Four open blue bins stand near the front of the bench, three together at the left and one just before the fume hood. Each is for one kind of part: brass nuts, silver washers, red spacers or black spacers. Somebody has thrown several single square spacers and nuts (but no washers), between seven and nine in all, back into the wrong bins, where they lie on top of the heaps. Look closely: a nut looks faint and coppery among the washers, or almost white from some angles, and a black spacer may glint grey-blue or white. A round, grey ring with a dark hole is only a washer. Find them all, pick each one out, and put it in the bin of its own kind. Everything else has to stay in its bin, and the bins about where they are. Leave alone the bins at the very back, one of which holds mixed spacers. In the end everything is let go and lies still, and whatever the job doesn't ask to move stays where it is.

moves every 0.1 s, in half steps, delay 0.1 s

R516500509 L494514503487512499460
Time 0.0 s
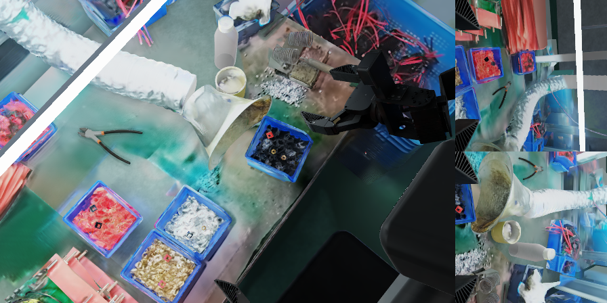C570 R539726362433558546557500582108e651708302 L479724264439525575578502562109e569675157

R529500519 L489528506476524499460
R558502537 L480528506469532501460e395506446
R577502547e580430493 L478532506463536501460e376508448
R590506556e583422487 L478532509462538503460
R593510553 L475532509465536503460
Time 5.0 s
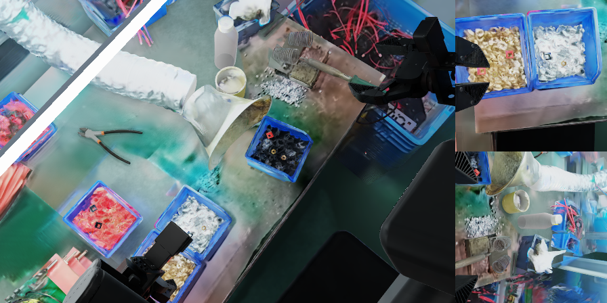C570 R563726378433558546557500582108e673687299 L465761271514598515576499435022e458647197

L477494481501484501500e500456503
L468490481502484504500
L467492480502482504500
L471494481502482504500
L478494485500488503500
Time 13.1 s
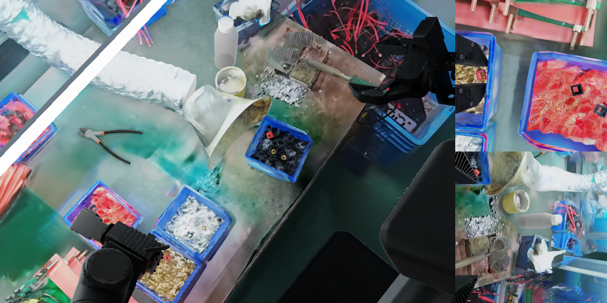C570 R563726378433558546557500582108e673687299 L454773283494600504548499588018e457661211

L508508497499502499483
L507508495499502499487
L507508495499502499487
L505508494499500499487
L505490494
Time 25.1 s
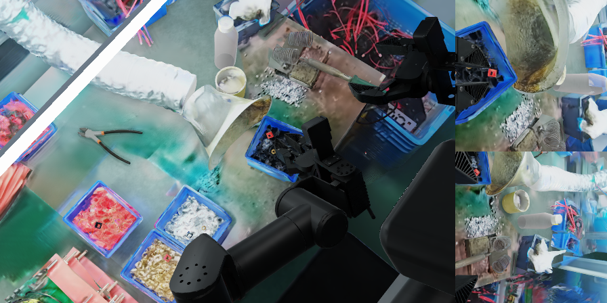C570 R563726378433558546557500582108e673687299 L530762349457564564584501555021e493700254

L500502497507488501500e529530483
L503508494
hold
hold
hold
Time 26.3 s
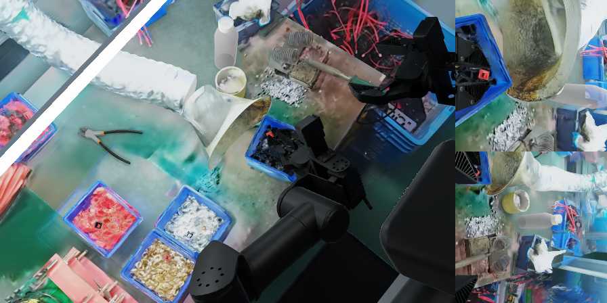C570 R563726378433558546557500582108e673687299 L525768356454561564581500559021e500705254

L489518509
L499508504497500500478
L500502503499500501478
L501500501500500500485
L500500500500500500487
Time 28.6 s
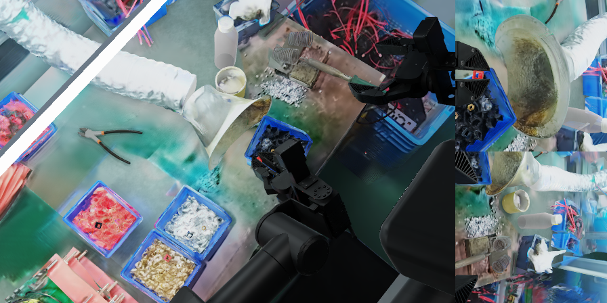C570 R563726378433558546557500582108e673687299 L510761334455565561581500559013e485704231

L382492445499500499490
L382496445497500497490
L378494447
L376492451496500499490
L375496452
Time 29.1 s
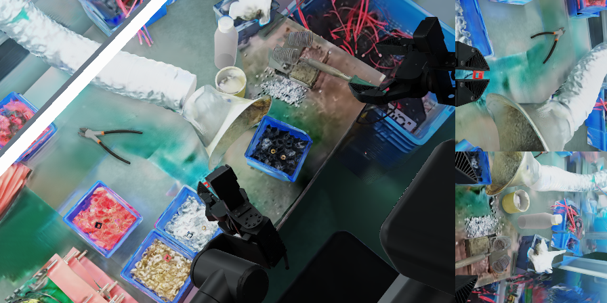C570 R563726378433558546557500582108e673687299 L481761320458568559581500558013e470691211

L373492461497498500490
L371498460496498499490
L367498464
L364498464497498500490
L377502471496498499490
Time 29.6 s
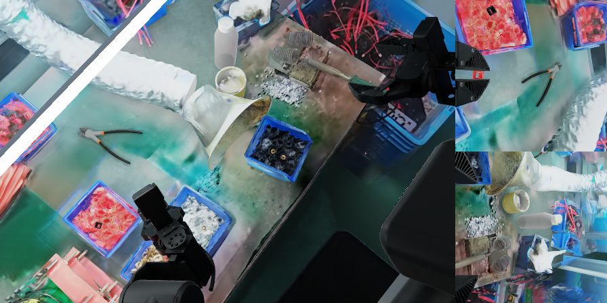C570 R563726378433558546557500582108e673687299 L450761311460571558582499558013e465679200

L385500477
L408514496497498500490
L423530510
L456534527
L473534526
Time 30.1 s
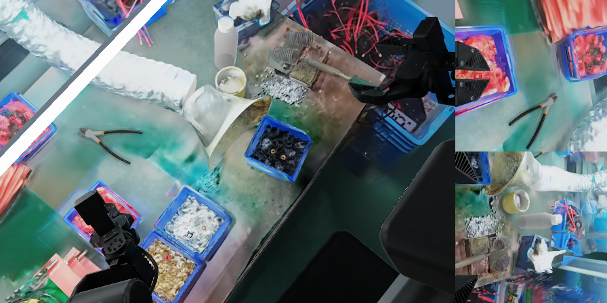C570 R563726378433558546557500582108e673687299 L428765310459572556581500559013e463676201

L489522517
L496512507
L500504503500500500514
L503502503501500499509
L503500503501500499507
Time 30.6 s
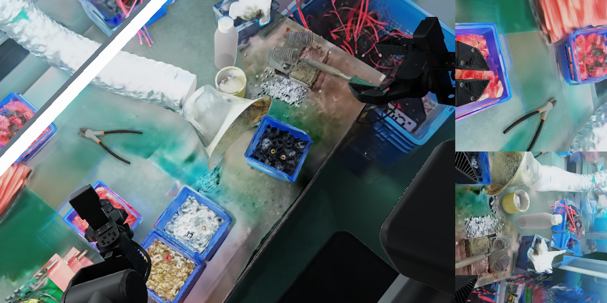C570 R563726378433558546557500582108e673687299 L427768313459572556581500559019e463678205

hold
hold
hold
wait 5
L508490488
L513480477
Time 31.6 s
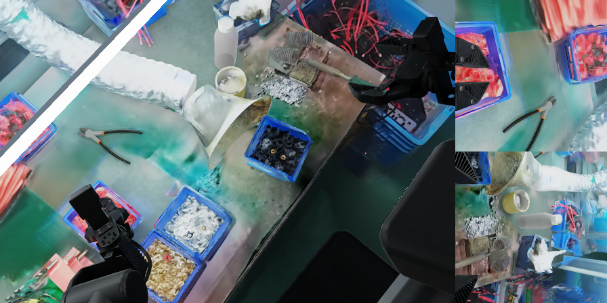C570 R563726378433558546557500582108e673687299 L428767313459572556581499559020e463678204

L512480470491484492500
L507484471484466482500
L509478484484460479500
L508480486484458479500
L508486480484458477500
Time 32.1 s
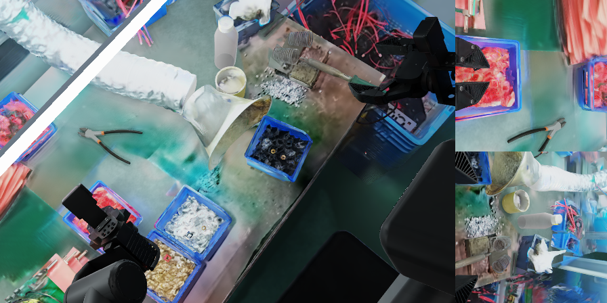C570 R563726378433558546557500582108e673687299 L430764304458584534560498580020e462676205

L503488479484458477500
L497490486488470486500
L497492497493484493500
L499496499497494497500
L496496502
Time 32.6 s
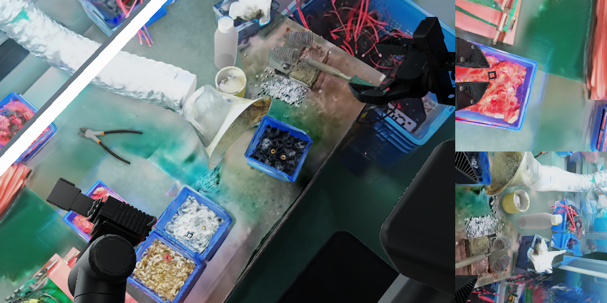C570 R563726378433558546557500582108e673687299 L431763301463592516541500591020e462677211

hold
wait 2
L487514505498484496500
L476532511498470493500
L482536511498480496500
L490532502499494499500
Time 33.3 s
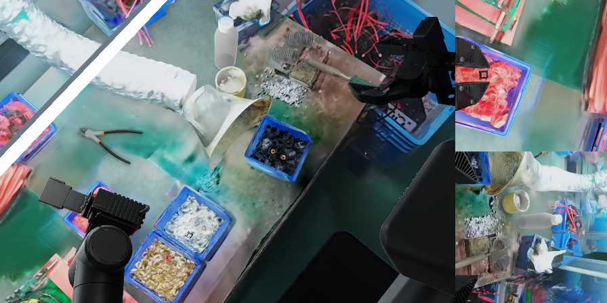C570 R563726378433558546557500582108e673687299 L428767303464593511529499596020e463679215

L493522499
L497518500
L501512501499500499479
L503506500499500499479
L504504498499500499486
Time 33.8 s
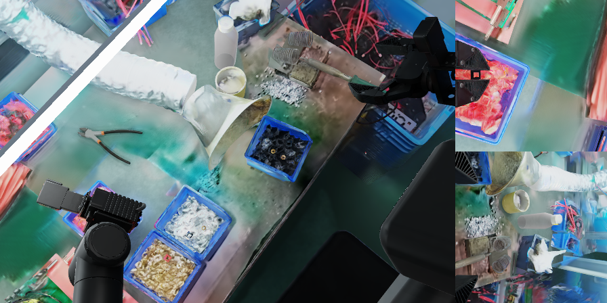C570 R563726378433558546557500582108e673687299 L426770303464593511528499596012e463681218

L504504498500502500489
L504504498500502500489
L504504498499500499489
L510486495
L514470494
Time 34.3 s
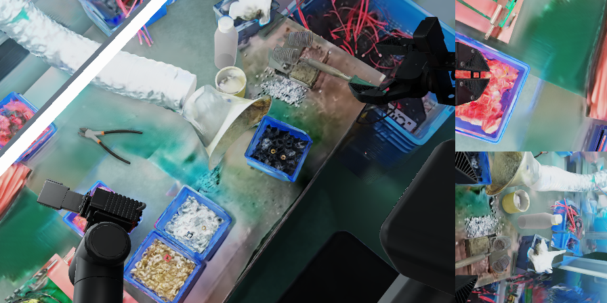C570 R563726378433558546557500582108e673687299 L427770303465593510528500596012e463680217

L517452497
L515442498
L509460503
L500482503
L497496500
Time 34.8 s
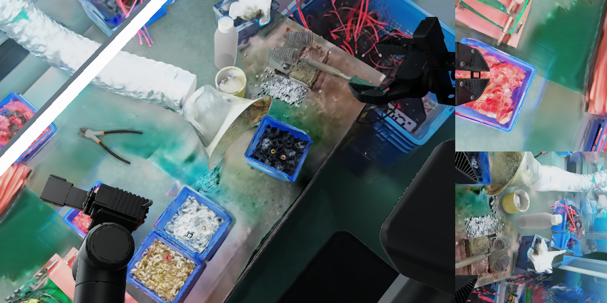C570 R563726378433558546557500582108e673687299 L431761302465593510528500596012e462678214

L496496499
L497496500
L497496500
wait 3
L514498505501506501490
L532498510501512501490
L566500520501526501490
L593502526501534501490
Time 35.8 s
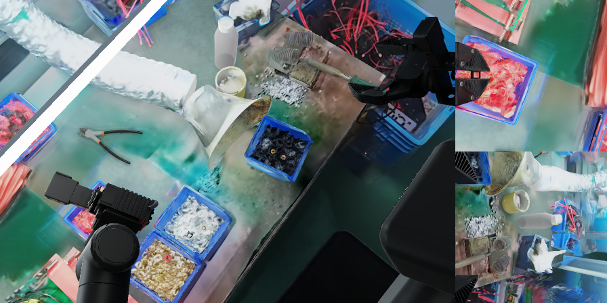C570 R563726378433558546557500582108e673687299 L436760304464592514536499593012e462678214

L617504535503542500490
L626504541503546500490
L630502545503548500490e498498526
L631502547503548500490e499496537
L625498551503548503490
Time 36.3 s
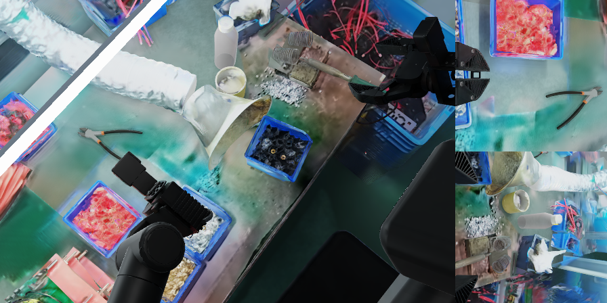C570 R563726378433558546557500582108e673687299 L466760314472591529568498573012e463679217

L625500553503546503490
L625500556501546501490
L623502559501548501490
L617502565503546503490
L611504565503546503490
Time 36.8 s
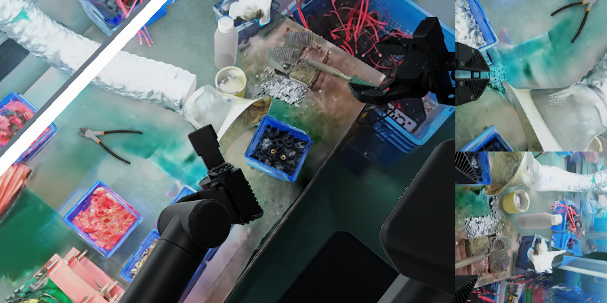C570 R563726378433558546557500582108e673687299 L496760328484590541592498540012e466680233

L610504569501546501490e523486593
L605504570503544503490e531480597
L593504573503542503490
L588508570502542504490
L562520566502530504490
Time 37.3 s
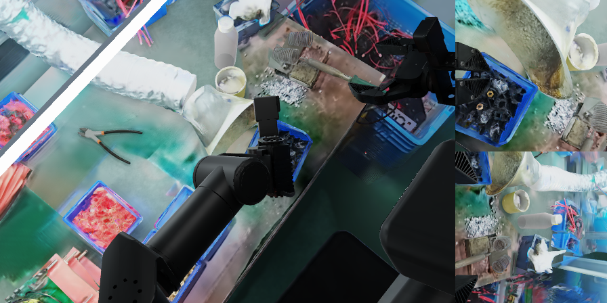C570 R563726378433558546557500582108e673687299 L522761346500589546600499501012e473679253

L545536555500518503490
L518546536499508501490
L511544524
L502530510
L504516504
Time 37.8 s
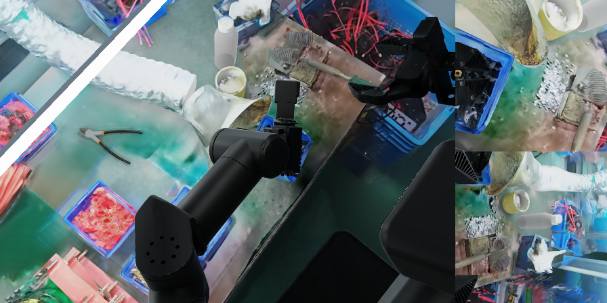C570 R563726378433558546557500582108e673687299 L527769356503588547600500493012e482679264

L504506501500500500514
L504504498500500500509e504512496
L504502498500500500507
L504502498
hold
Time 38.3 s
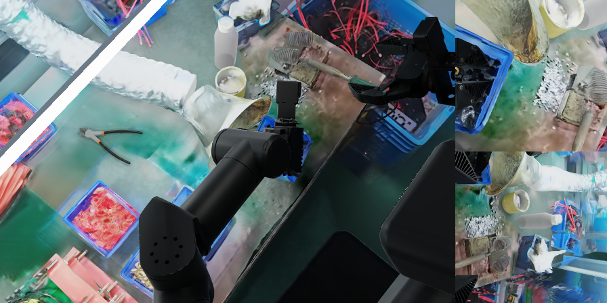C570 R563726378433558546557500582108e673687299 L528770356503588547600500494019e482680264

hold
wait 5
L501488493
L499476486
L503464470497492500500
L507456457496484499500
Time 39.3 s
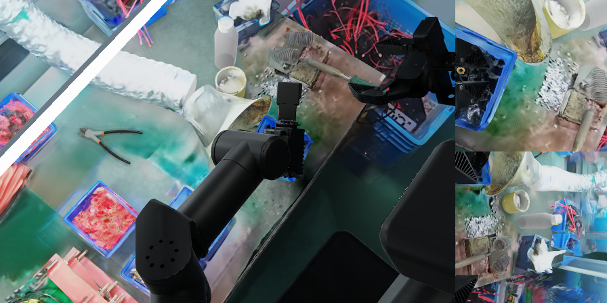C570 R563726378433558546557500582108e673687299 L527766352501589546600501496019e481681262

L521472445494476497500
L527492438493470499500
L532504445493476496500
L527504462496484496500
L511502483499490499500
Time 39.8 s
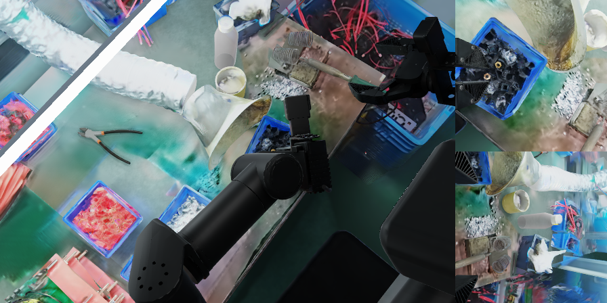C570 R563726378433558546557500582108e673687299 L532763340493591540599500517019e480686256

L508500491
L501500496
hold
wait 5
L498520514494498500500
L495538528490498499500
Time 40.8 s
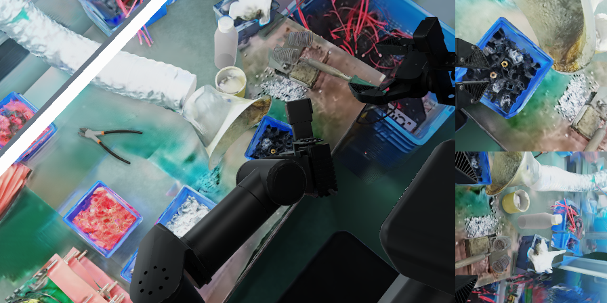C570 R563726378433558546557500582108e673687299 L532764340493592539598500520019e481688256

L497542527
L494536519
L496528510
L502520507
L502512504
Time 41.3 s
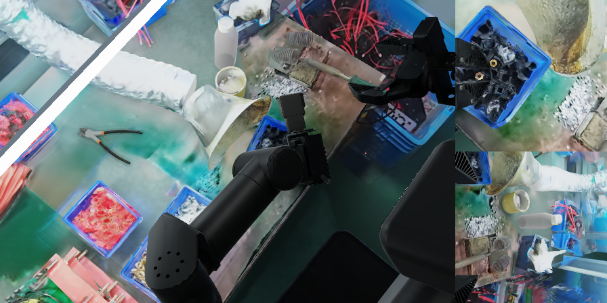C570 R563726378433558546557500582108e673687299 L531772344493593536598500520019e485688260

L501510501
L503506500500502500480
L503502500500502500480
L504502498500500500487
L504502498500500500491
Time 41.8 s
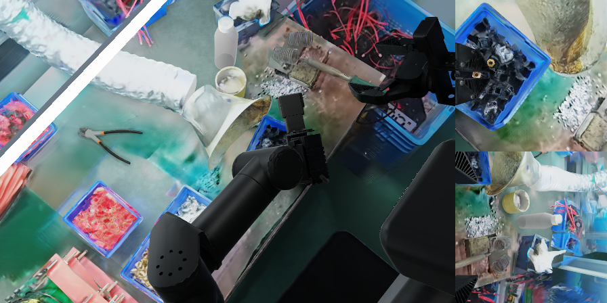C570 R563726378433558546557500582108e673687299 L531773345493593537598500520010e485688260

L504502498500502500491
L504502498500502500491
L504484493
L505468486
L501442479
L499422477
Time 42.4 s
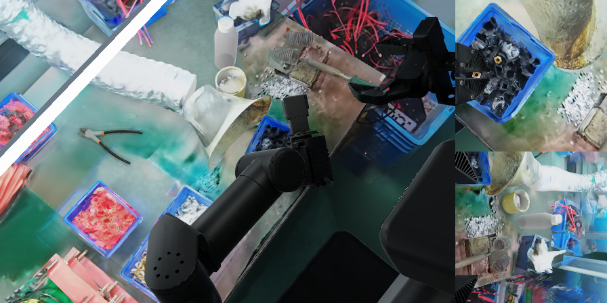C570 R563726378433558546557500582108e673687299 L533768341493593535598500519010e484688259

L500444489
L499476501
L494496503
L494498503
L494496503
L494498503
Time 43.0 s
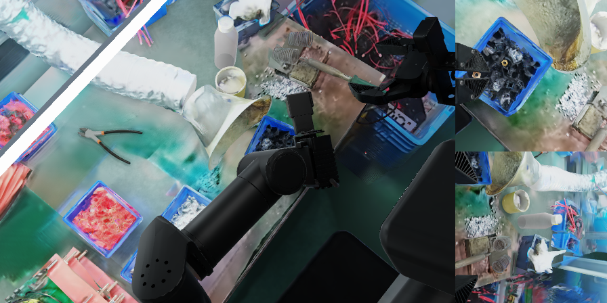C570 R563726378433558546557500582108e673687299 L533761339493593536598500519010e480686257

L497498503
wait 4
L487500488500502500490
L474498476500506500490
L447498448497514500490
L429496429497518500491
L409496413499520501490
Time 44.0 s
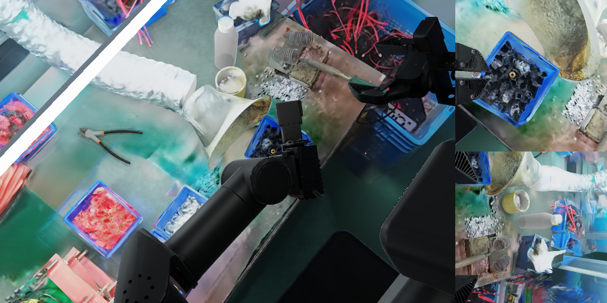C570 R563726378433558546557500582108e673687299 L523761331496593536599499511010e473682247

L407496406499524501490
L403498402499524501490
L403498402499524501490e452436396
L404500400497524500490e465436394
L402498403497524503490
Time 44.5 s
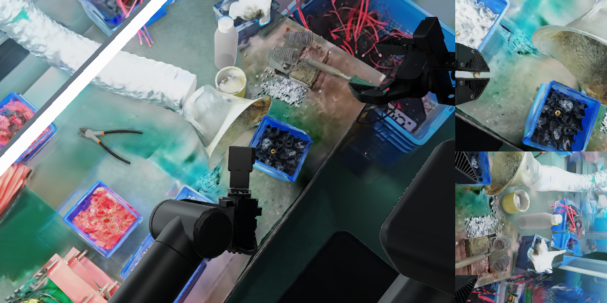C570 R563726378433558546557500582108e673687299 L500760307505593536599499489010e460670221

L403500402497522503491
L406500399497522500490
L406502399497522500490
L404504400496522502490
L422508414497518500490
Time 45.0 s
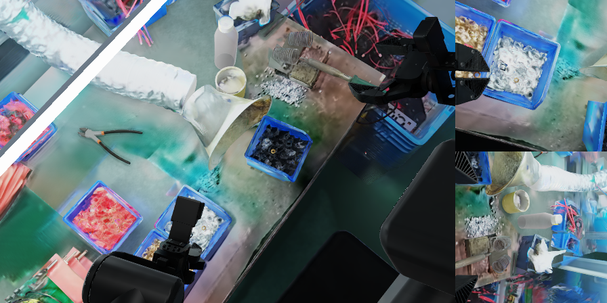C570 R563726378433558546557500582108e673687299 L475760283511594533595500467010e460659196

L432510426497514500490
L459530453497510500490
L474544478
L498554496
L509554505
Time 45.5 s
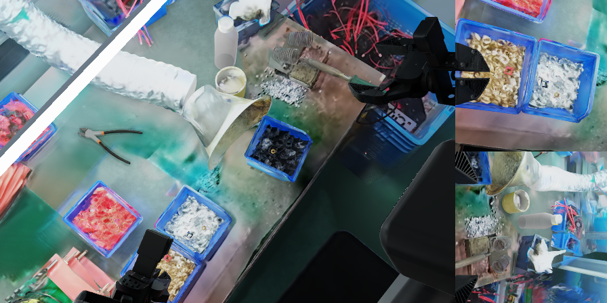C570 R563726378433558546557500582108e673687299 L464767274513594532592501461010e462658187

L512536505
L507518501
L501508499499502499514
L504504498499502499513
L504504498499500499511
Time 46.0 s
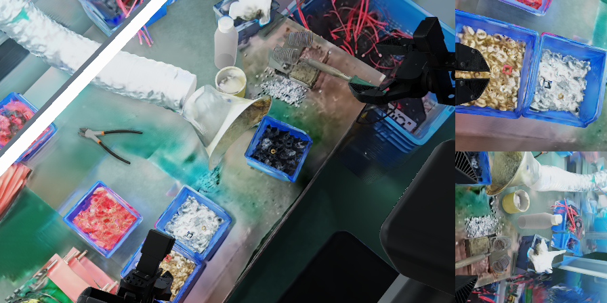C570 R563726378433558546557500582108e673687299 L465772275514594531592500460018e461660190

L504502498
hold
hold
hold
hold
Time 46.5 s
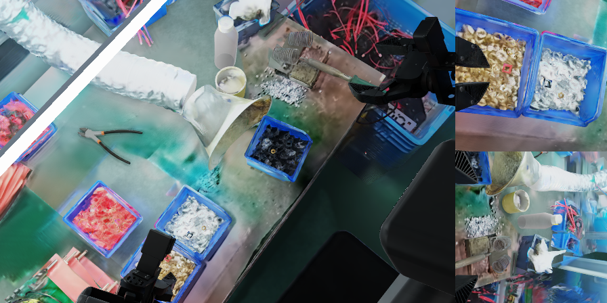C570 R563726378433558546557500582108e673687299 L465772275514594531592499460022e461659190

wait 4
L498484496
L495468490
L494454495499504501500
L496446504499506504500
L511460535497510506500
L523480557493512505500
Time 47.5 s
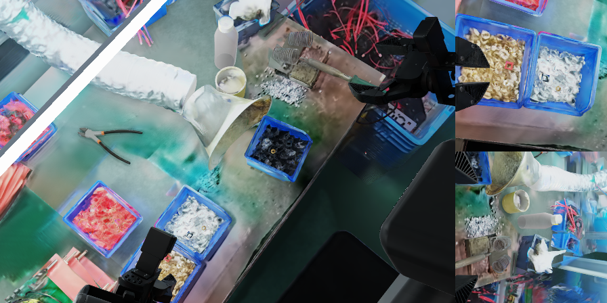C570 R563726378433558546557500582108e673687299 L466763275513595527590500457022e461657193

L543494583492518506500
L542500596489518509500
L536502579492516506500
L523500560496512504500
L507502525496504502500
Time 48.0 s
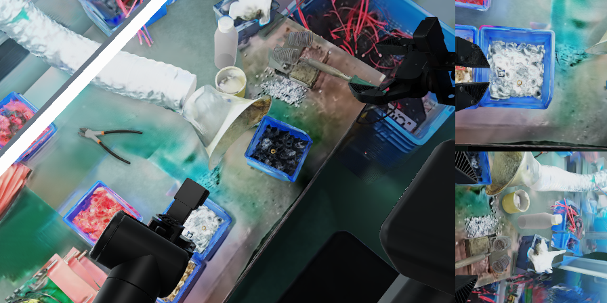C570 R563726378433558546557500582108e673687299 L476764293512598518583500445022e457659213

L505498515
L497498503
L497498503
L497498503
L497498503
L497498503
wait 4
L503522508500504500500
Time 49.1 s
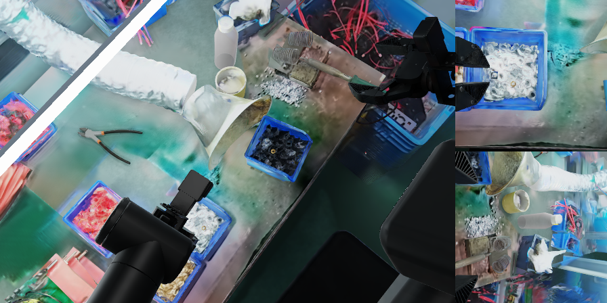C570 R563726378433558546557500582108e673687299 L476763295512598517583499444022e457660218

L508544515500510503500
L513550509499508501500
L511542502
L504528501
L504520498
